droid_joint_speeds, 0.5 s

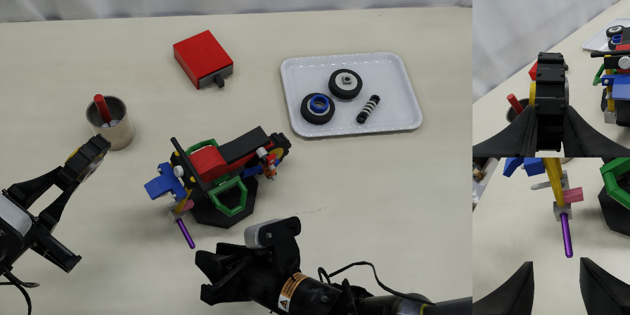R joints 74 92 -23 27 -37 28, 171 21 111, 51 70 -49, 42 -71 -57, 34. L joints 25 54 -8 78 -54 -29, 243 214 208, 83 -50 -26, -56 -75 -36, 21. Camera -6 20 737, 47 -5 -88, -4 -100 4

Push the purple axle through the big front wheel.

[-0.04, 0.17, -0.09, -0.09, -0.07, 0.03, 0.66, 0.30, 0.53, -0.05, 0.49, -0.14, 0.28, 1.00]
